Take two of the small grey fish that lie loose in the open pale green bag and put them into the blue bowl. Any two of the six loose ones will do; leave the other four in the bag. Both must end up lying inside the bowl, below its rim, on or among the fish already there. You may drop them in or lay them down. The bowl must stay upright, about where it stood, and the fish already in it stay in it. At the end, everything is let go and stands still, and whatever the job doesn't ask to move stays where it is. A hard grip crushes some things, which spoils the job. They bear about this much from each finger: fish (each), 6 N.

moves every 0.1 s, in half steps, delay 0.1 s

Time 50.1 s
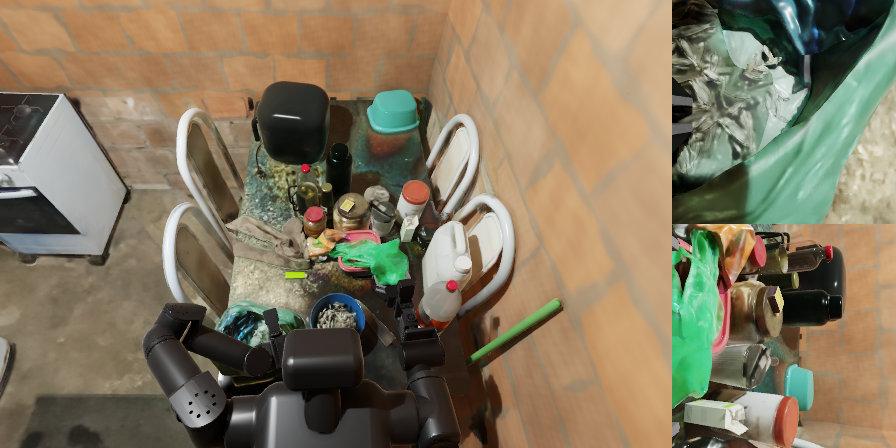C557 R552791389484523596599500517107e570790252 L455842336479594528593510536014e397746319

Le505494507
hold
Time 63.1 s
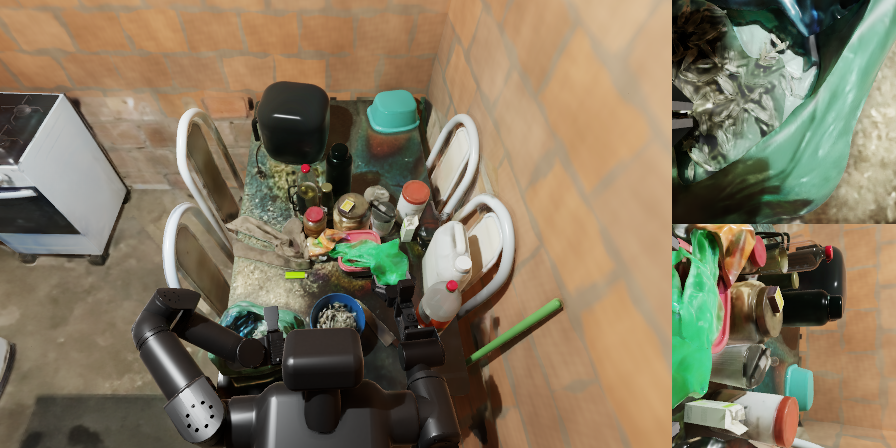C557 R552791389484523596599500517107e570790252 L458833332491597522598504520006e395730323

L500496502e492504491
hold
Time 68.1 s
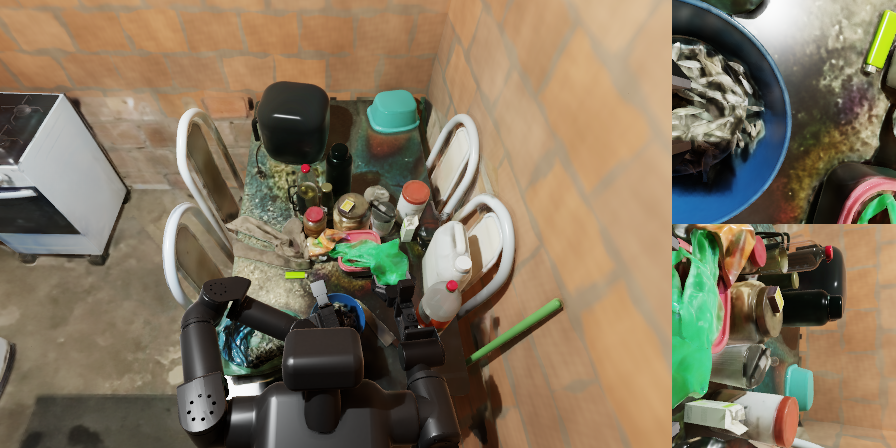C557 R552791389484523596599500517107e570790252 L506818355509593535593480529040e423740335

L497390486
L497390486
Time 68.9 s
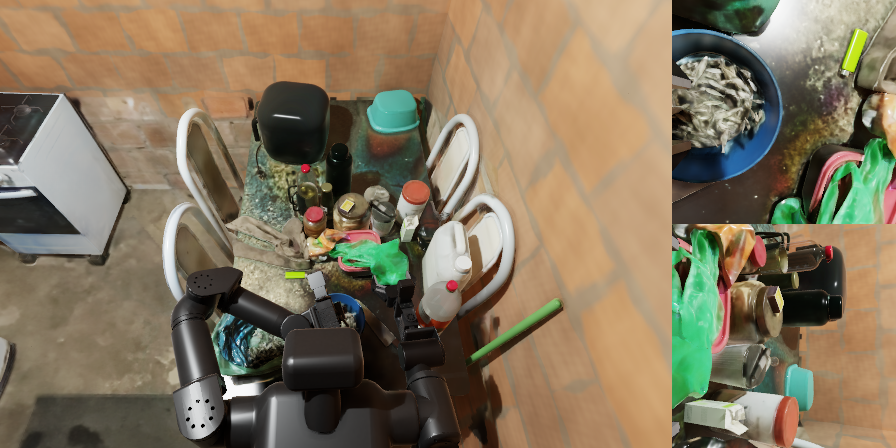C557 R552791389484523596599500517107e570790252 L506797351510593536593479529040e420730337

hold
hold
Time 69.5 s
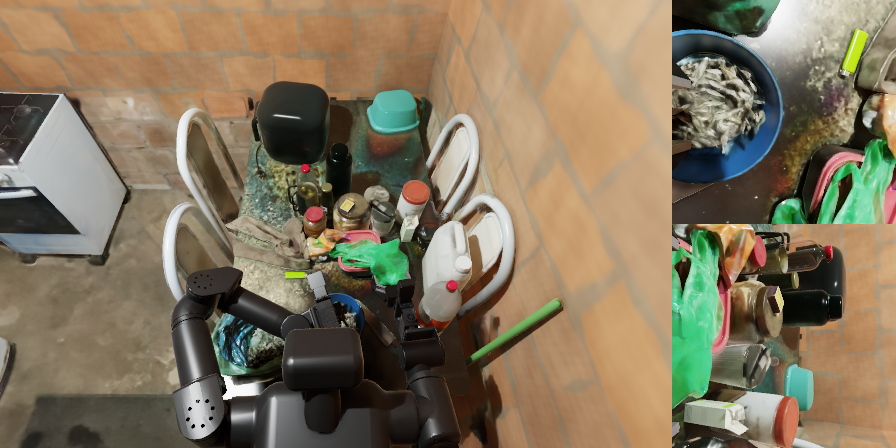C557 R552791389484523596599500517107e570790252 L505797351509593536593479529040e420730337

hold
hold
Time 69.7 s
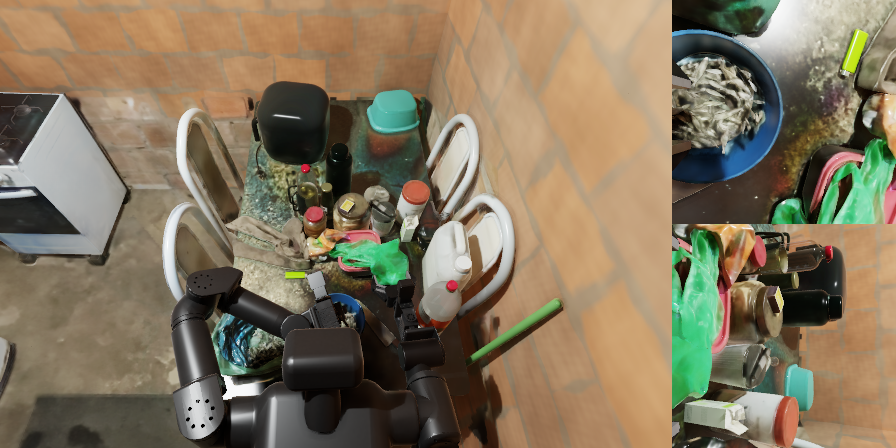C557 R552791389484523596599500517107e570790252 L505797351509593536593479529040e420730337

done
